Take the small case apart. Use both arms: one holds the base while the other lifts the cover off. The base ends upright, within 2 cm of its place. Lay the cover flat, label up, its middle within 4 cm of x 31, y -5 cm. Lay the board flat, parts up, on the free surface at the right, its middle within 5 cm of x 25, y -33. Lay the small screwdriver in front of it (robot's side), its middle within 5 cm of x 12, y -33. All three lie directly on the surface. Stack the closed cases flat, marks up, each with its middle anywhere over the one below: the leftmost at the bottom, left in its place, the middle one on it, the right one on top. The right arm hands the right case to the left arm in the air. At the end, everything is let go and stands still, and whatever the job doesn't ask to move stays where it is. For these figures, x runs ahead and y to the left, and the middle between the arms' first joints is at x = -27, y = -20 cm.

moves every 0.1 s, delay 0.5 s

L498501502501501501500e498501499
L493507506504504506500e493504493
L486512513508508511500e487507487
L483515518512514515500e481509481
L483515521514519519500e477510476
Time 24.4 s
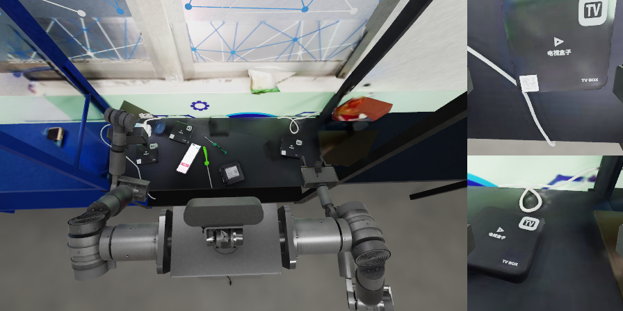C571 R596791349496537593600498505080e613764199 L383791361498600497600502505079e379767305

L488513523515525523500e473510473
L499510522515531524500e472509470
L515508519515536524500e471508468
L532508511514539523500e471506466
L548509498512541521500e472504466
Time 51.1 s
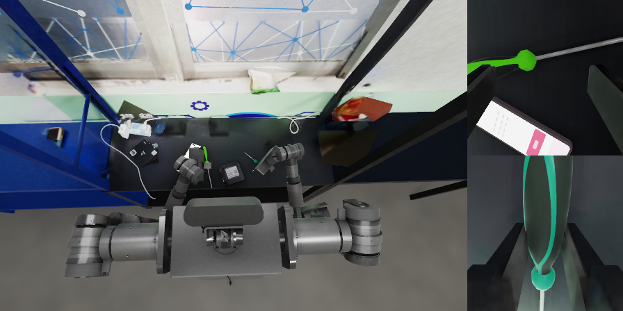C571 R536817345484598515436501423017e575784273 L468798338522595521497522403060e430780269

L512507501495506496500e479498521
L500508504498502500500
L498504502
Le494501503
Le494501502
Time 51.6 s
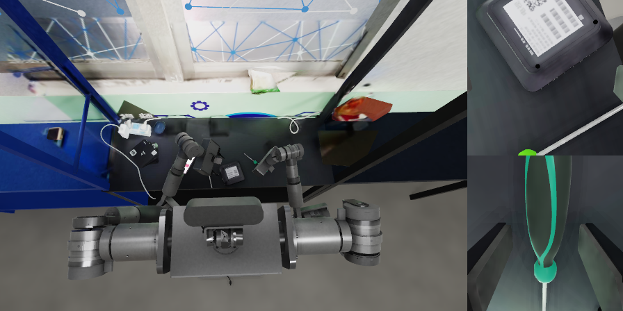C571 R535818345484598515436501423037e575784272 L486800339546588488470502404081e427776285

hold
hold
hold
R501496499 L500504499
R502492499 L500507500501499500500
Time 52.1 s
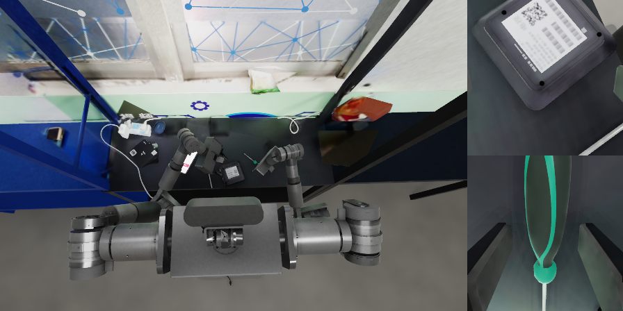C571 R535818345484598515436501423037e575784272 L488802339548586483467500406081e422775290

R502485498500498499500 L499515500e476505503
R501480497501495499500 L499521499500499500500e469505506
R498481496504489499482 L494527499
R497484493505484499482 L496526499500499501500
R496490491506480498494 L499520498e479502503
R495495491507477498500 L501515497e477500509
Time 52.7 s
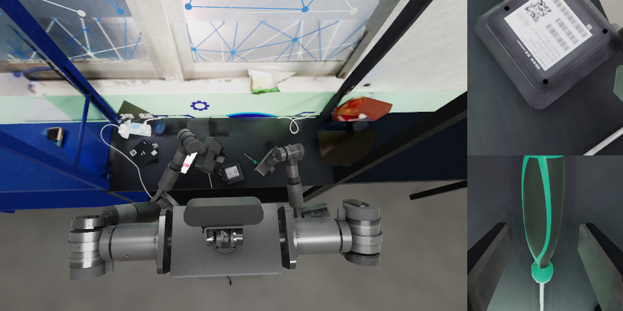C571 R536817344484598513437500423037e575784272 L489804340549586484468501405081e420776290

R494496490506476498500 L498511499
R495496491506476497500 L500506499
R494496491507476497500 L502502498
R494496490507476498500e513501498 L502501499e488497509
R494496490507476498500e512501499 Le484496512
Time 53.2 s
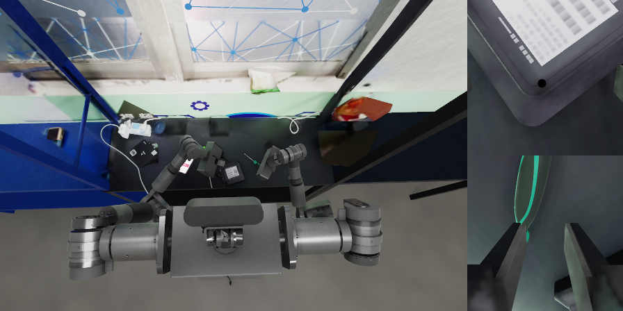C571 R534808340482597516462508408021e579784275 L489815339549586485470501405081e409778290

R494496490507477497500 L497501501
R494496490507476497500 L498501500
R494495491507475498500
R495496491506477498500 Le489496508
R494496491507477497500 Le488496510
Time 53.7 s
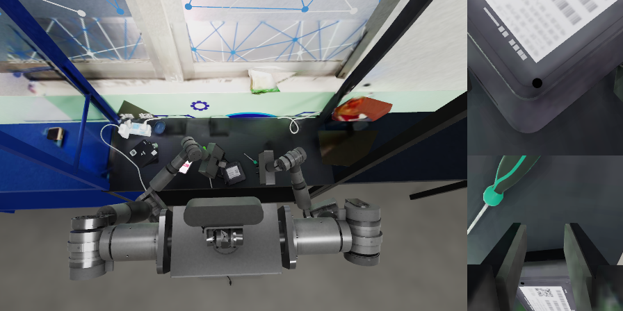C571 R530806335476595519508521403020e587785276 L490817339549586485469501405081e405777292

R494496491507476497500 L497501502
R494495490507475497500
R494498492506478498500e507498505
R493500493506480498500e505499503
R493505495504485499500 Le492497507
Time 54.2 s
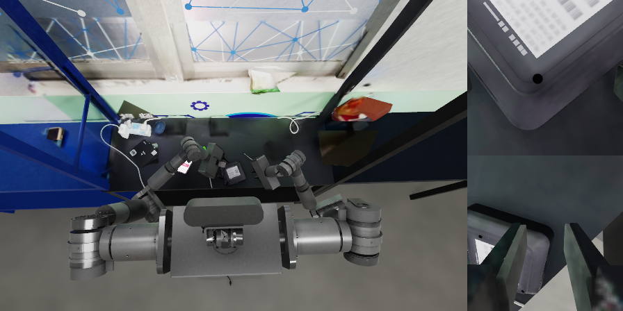C571 R526803329471594519551532420020e595784279 L490817339548586485469501405081e402776295

R494509498503490499500 Le492497507
R496509500501495499500 L498500501
R497508500
R499504500
hold
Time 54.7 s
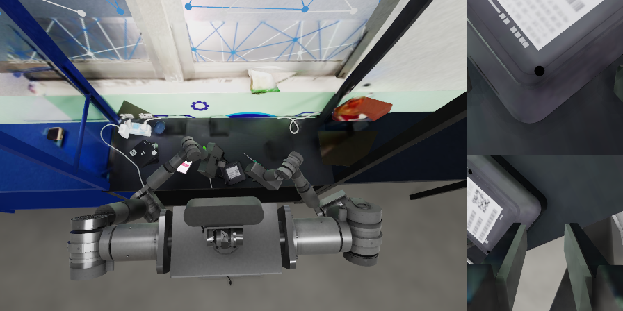C571 R522802324467593517580537453020e599783282 L490817339548586485469501405081e400776296

hold
hold
hold
hold
R500502501
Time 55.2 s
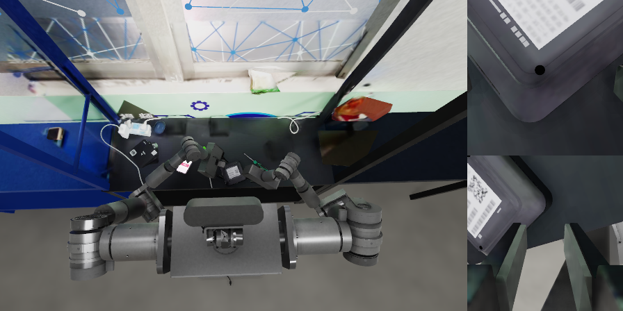C571 R520805324466593516583538460020e601783282 L489817339548586485469501405081e399775297

R499504502
R498509503
R498513504500499500500
R498516505
R498517506500499500500
R497513504
R498510502
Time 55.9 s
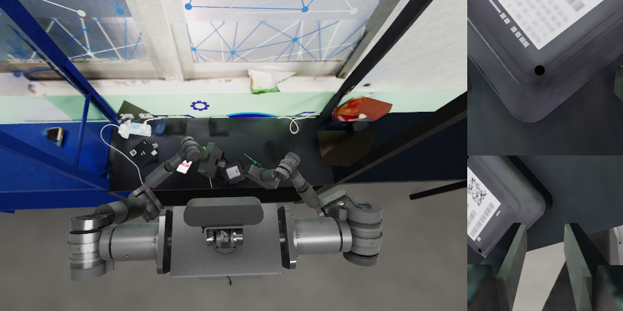C571 R520807325466593516583538460020e601783282 L489817339548586485469501405081e398775297

R498506501
R499503500
hold
hold
hold
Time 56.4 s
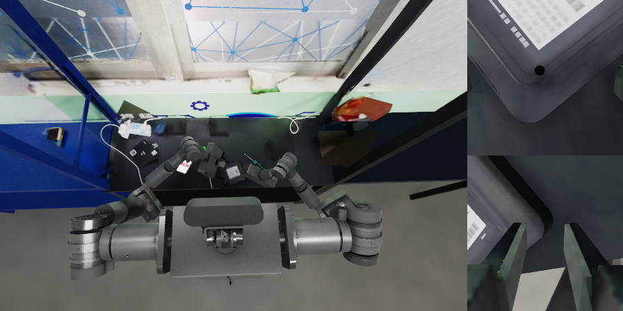C571 R518814327465592516584538461020e603784280 L489817339548586485469501405081e398775297

hold
R499500500
R498500500
R498500500
R498500500
R498500500
R498500500
R498500501
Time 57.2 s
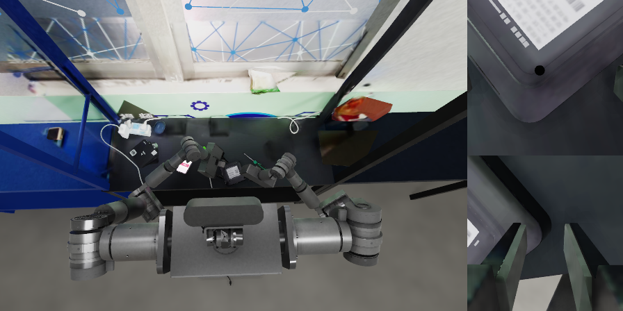C571 R518815328466593516584538461020e603784280 L489817339548586485469501405081e398775297

R498500501
R498500501
R500500500
R500500500
hold
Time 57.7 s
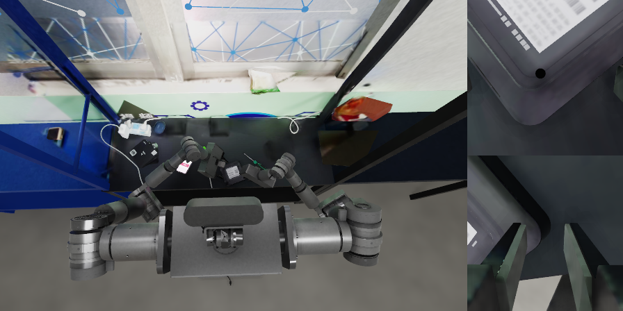C571 R517816328466593516584538461020e602784280 L489817339548586485469501405081e398775297

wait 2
R500499500
R499499500
R498499500
R498499500
R498499500
R498499500
R498500500
R498500500
R498500500
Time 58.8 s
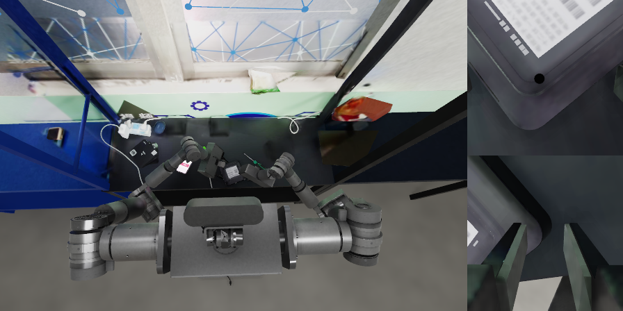C571 R517815328466593516584537461020e602784280 L489817339548586485469501405081e398775297

R498499501
R500500500
R500500500
hold
hold
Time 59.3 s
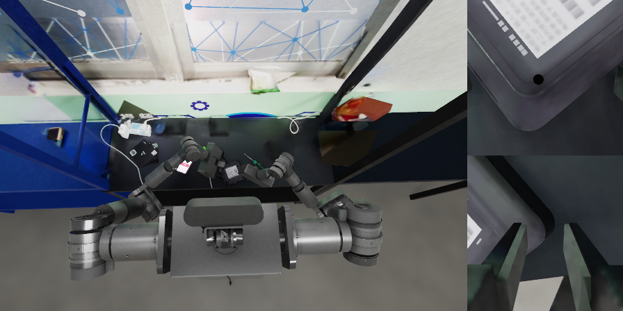C571 R516815328466593516584538461020e601784280 L489817339548586485469501405081e398775297

L500500499500500500493
L500501500500500500493
L500501500500500500494
L500500500500500500495
L500500500500500500495
L500501500500500500505
hold
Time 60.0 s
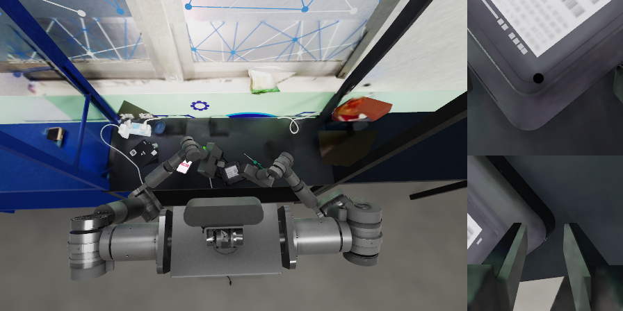C571 R516815328466593516584537461020e600784281 L489818339548587485470501405079e398775297

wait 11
R499500501
R498499501
R497498501
R496498501
R496498501 L500501500
R496498501
R496497501
R497496502
R497496501
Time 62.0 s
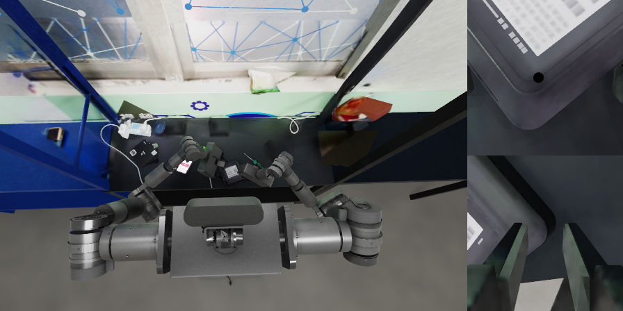C571 R515815329467593516584537461019e600783281 L489818340548587486470501405078e398775297

R497496501
R497496501
R497495501
R497496501
R497495501 L500500499
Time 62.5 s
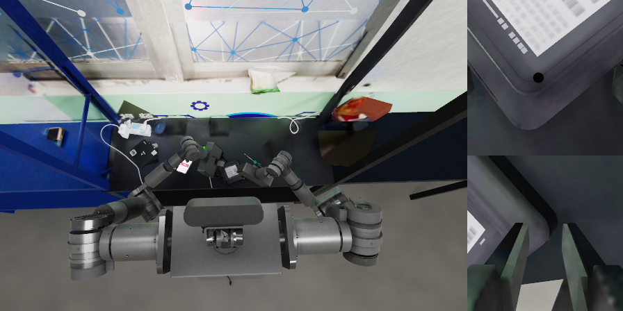C571 R515815329468593515584536460018e599783282 L488818340548587486470501405078e398775297

R497495501
R497495501
R497495500 L501500499
R497495501501499502500
R497496501502499503500
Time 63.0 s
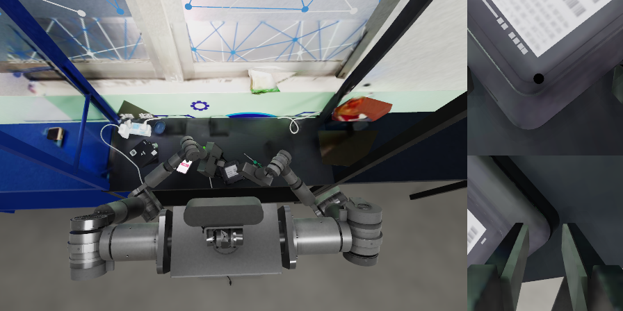C571 R515814329468594515585535460018e598783283 L488818340548587486470501405078e398775297

R498497500503500505500
R499497500503500507500
R500498499504499510500
R500499499506500512500 L501500499
R503502498506501512500
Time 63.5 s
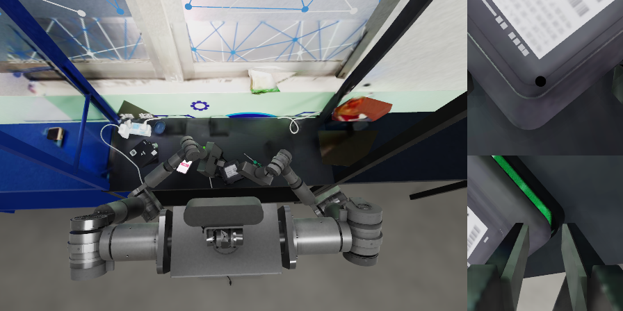C571 R514812329467593515584537461018e598783283 L488818340548587486470501405078e398775297

R503502497505500512500
R502503497506500513500e524499457 L501499499
R502504499506501514500e523497455 L501499498
R503507496505501513500 L500500499
R501507498505500513500 L501500500
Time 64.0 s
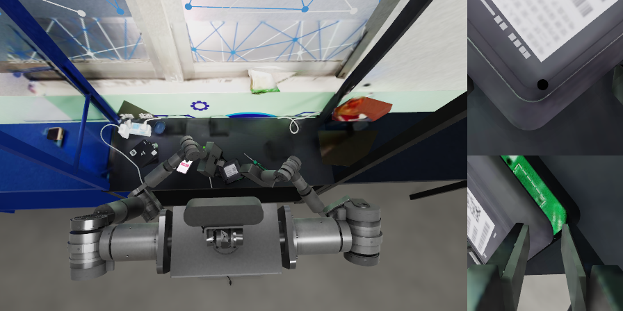C571 R513810330450584523576555466017e608784272 L488818340547587486471501404078e398775298

R501507498504500511500 L500501500
R501507499504500509500
R500504499501500504494
R500503499499500500494
R498498501
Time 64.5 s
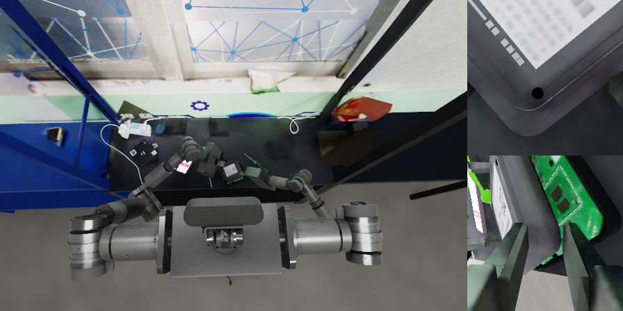C571 R511809330429562533557578476019e621783254 L488818340547587486470501405075e398775297

L500500500
R498499500 L500501500
R498499500500500500506
R500500500
hold
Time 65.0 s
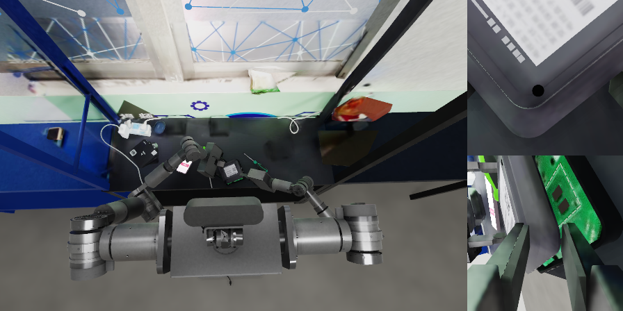C571 R511811330423553535549585478017e627781249 L488818340547587486470501405075e398775297

R500499499
L501501500
hold
hold
hold
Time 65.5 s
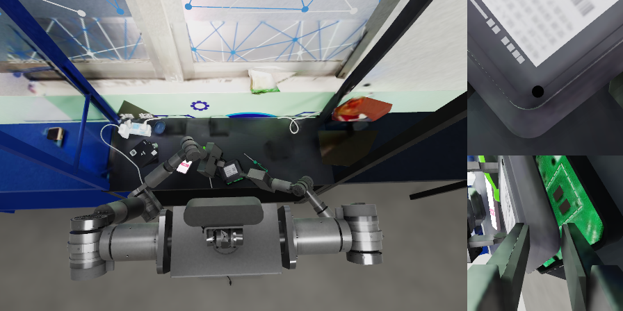C571 R511811330423553535549585478017e627781249 L488818340547587486470501405075e398775297

hold
R501500500
R503499499
R501498499500500500515
R499497500500500500515 L500500500499500498500
R497495501501500501505
R497494502 L499500500499500498500
R497495501501500503500 L500500500499500497500
R497495502502500505500
R497494501502500505500 L500500500499500498500
R497492501503500505500 L500499500499500497500e492499502
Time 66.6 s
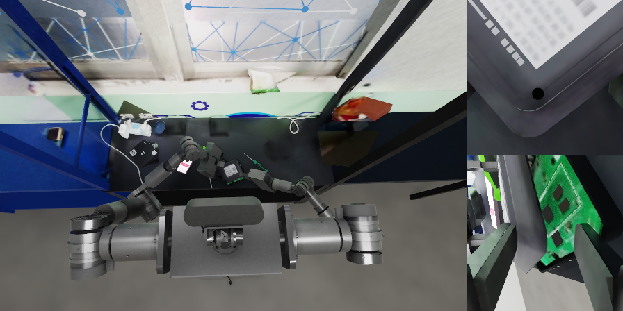C571 R511810330423553535549585478032e628780248 L489819340549586485470500405075e397775297

R497490501503500505500 Le491499502
R496489501502500506500 L499500500499500498500
R495488502503500506487 L499500501499500497500
R495489502503500506487 L500500500499500497500
R494489502503500507495
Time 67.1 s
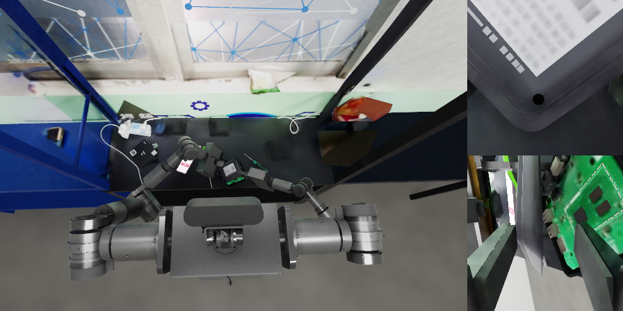C571 R509805331419545537541589482032e628780248 L489818339552584484470500405075e396776296

R494490502503499507500 L500500500499499497500
R494492502503499507491 L500500500499500497500
R493492503504500508491e494502496 L499500500499500497500
R494494502503500506500e491503493
R495496501501500505500 L499500500499500498500
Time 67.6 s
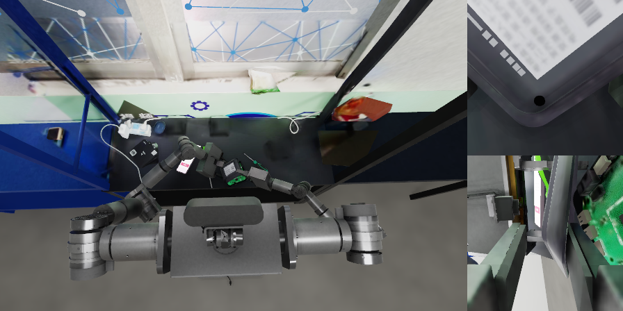C571 R506798332414532539530595487020e630779248 L490818339556581483469501405074e394776296

R498498500501500503488 L500500500
R499500500499500501488
R500498500 L501499500
R500496500
R503493499 L501500500
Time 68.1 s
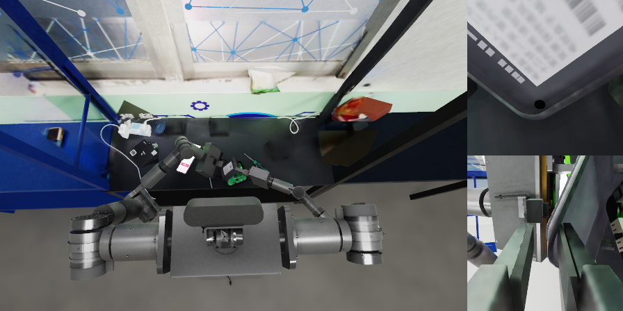C571 R504794334410519540518598494012e629780247 L490817339559579482469501405074e394776295

R506490499
R513486500
R518484500
R522485501
R523487501
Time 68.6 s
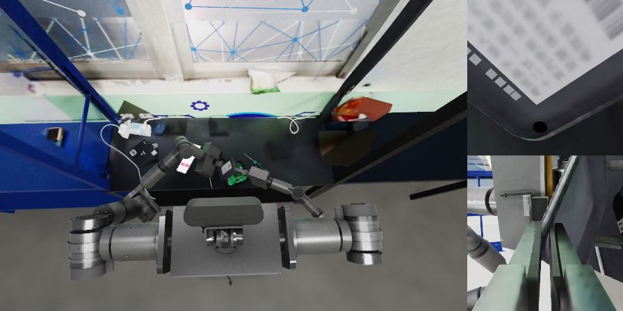C571 R503793333410518540516598492004e629780247 L490818339560578481469501405074e393776295

R517491500
R510495500
R504498500
hold
hold
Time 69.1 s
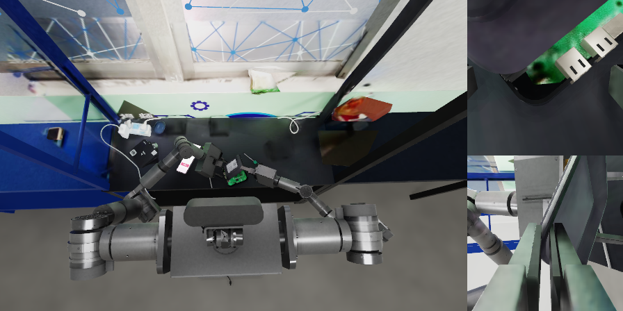C571 R511786334410518540516598493003e636777247 L490818339560578481469501405074e393776295

hold
R500499503502503499498 L500496500
R499498507503505497498 L500493500
R497497514506508494498 L499487501500497500500
R497496522510512491498 L498483500500495501500
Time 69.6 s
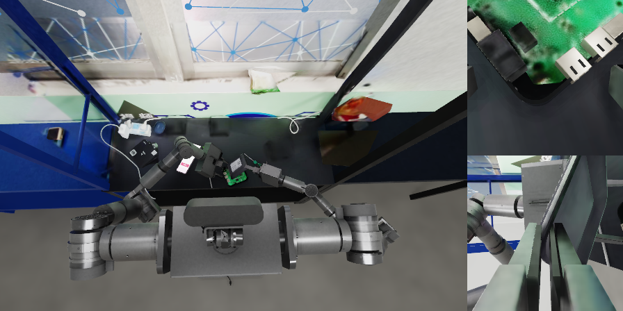C571 R515784334410518540516598493003e639775246 L490818339560578481469501405074e393776295

R495492527513516490498 L500483497500490504490
R494492529514519489498 L503484495500485506490
R493491530513520490498 L505488491500480507477
R493492530513519489498 L507491488500476508479
R492493529513519489498 L508492487500476509493
R492492529512519490498 L509492486499477508500
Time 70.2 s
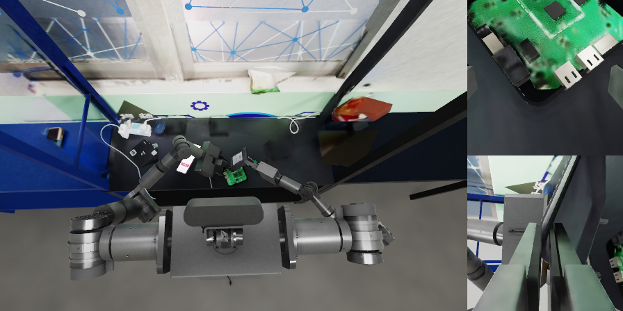C571 R515784342420522556528596502003e631777243 L489812339559579485476500403071e394777294

R491492529512519491498 L508495490500481506500
R489493529512518492498 L508498490500486505500
R483499527506511496498 L505501493500492503500
R476503526501505501498 L504501496
R469506525495496507498 L501501498
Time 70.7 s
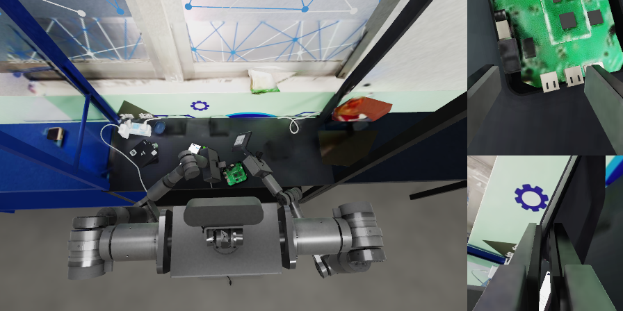C571 R512779358451516586553583515003e591782226 L490807336546588508519498402047e403781285

R461510523490489513498
R460509524489486514498 Le505501495
R459510525488484515498 Le506501495
R460510525488484515498
R461510524488484515498
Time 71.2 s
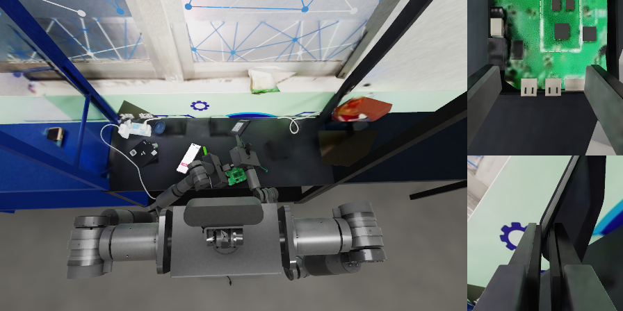C571 R503780372470509595562577512003e561777227 L493806332539591515537500407046e412782280

R462510525489485514498
R464512524489485513498
R471512520492487510498e546485587
R481514518495491505498e545473586
R489512511498495502498
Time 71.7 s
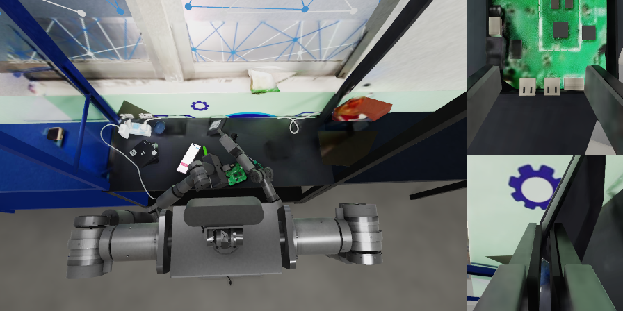C571 R480786383442518579533594503003e569783256 L493807332539591515537500407046e413782279

R497510506502497498498
R499507501
R499504500
R501504500498500497514
R503504498495500494510
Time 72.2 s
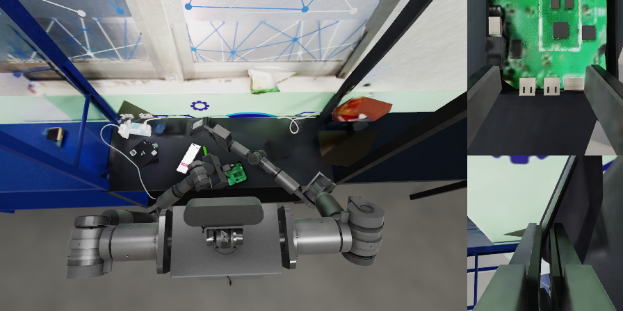C571 R464793391423517561512599489003e587779296 L493807332539591515537500407046e413782279

R507506499490503493513e455519449
R506512496487502490510
R503514495487501488513
R502512497488501487510
R501511499490500488500
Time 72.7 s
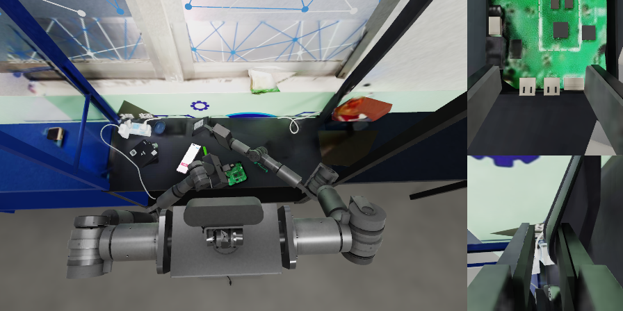C571 R465798392422522559520597490013e589776302 L493807332539591515537500407046e413782279

R500512499490499489500
R500512500491500489500
R500514500492500488500
R501511498494500491500
R503506497496500494500e501493515
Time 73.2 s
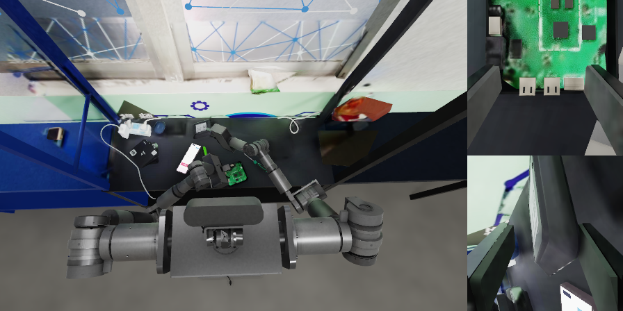C571 R468807389432552552541585468034e572778290 L493807332539591515537500407046e413782279

R507502495498500497500e510499509
R511498495
R510499494
R507500494
R504500497
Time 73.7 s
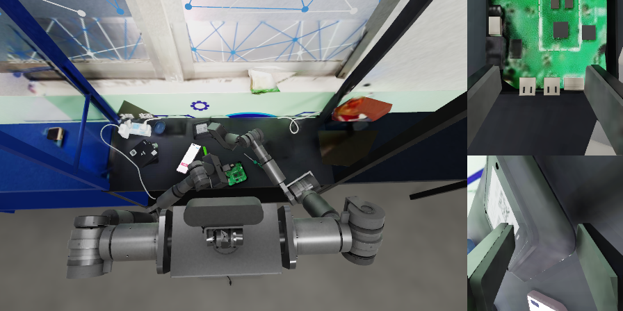C571 R469814388445571543557570456034e566773298 L493807332539591515537500407046e413782279

hold
hold
hold
hold
R501497498 L500503500
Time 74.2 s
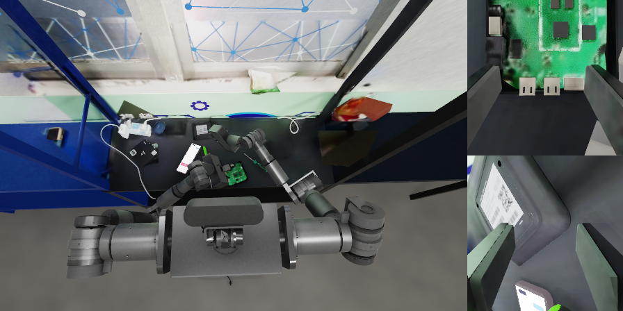C571 R472814386446573542558569456034e569774298 L493807332539591515537500407046e413782278

R504494497 L500505501
R514488493499501500500 L499510501500499501500
R522485489 L498513501
R535484487498504499500 L498515500
R546485486497507497500 L498515501
R552484486498507497500 L498512500
R555486486497508497500 L498509500
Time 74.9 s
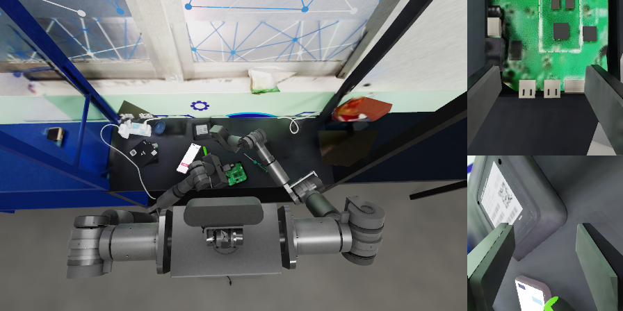C571 R474812384446573542558568456034e571775297 L493808333539591516537500407046e413782278

R557487485496509497500 L499507500e503501493
R556487486497508497500 L500506500e504501493
R557488486497508497500 L501504499
R557488486496509497500e519504489 L500502499
R557487486497509497500e517503490 L500501499500499500460
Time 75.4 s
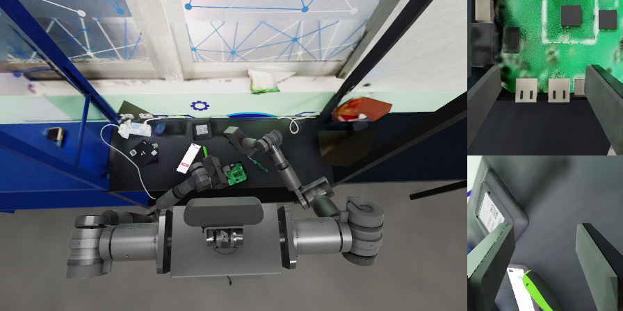C571 R496803377453577543556564447034e582779293 L493814333538591516538500407046e410783276

R555486485497508497500 L500501500500499500460
R556487486496508497500 L500501500499500500468
R557486486497509497500 L500500500499500500468
R551488488497508497500 L499500500500500501468
R545490489497507497500
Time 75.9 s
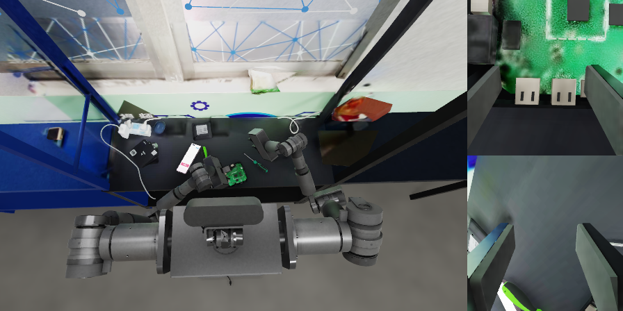C571 R526796369465583543550556434034e594781289 L493816333538591516538500407040e411784274

R531492494499505498500e509499497
R519496496e504500497 L500499500
R509499497 L498499500
R503500500 L497499501
L496499502
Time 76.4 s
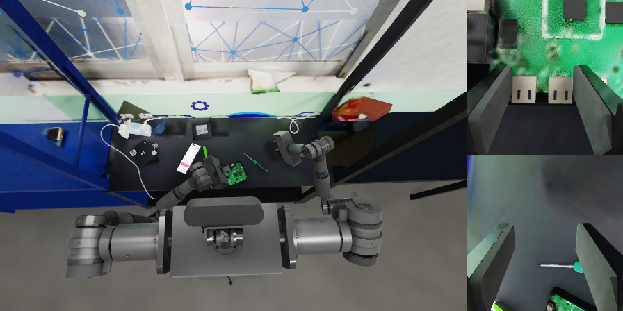C571 R554790362476588541542548423034e605780287 L493816333538591516538500408033e411784274

L494499502
L495500502
L497500502
L498498501
L499497500
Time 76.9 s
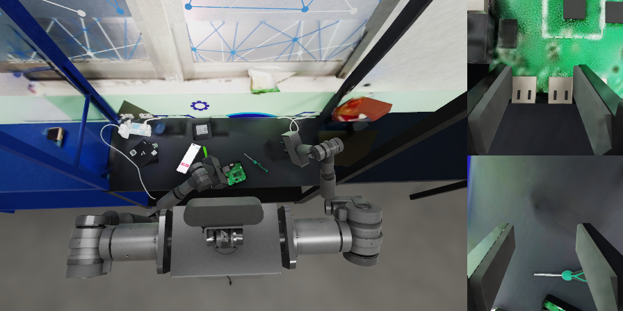C571 R561788360478588542540547422034e608780286 L492816333537591516538500408033e411784274

L500493500
L501489501
L503486505
L505483507
Re504498503 L506483510
